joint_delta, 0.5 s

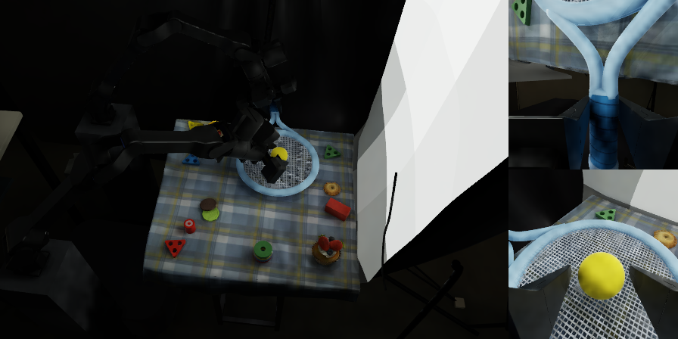R joints 33 145 119 -11 0 -1, 563 117 58, 67 44 -61, 55 -83 1, 64. L joints 10 131 105 -39 13 93, 538 310 34, 44 -15 -88, -90 -11 -43, 24. Camera 586 -611 922, -8 61 -79, 99 12 0

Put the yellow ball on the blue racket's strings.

R500342305537500500499 L500510483527499501476
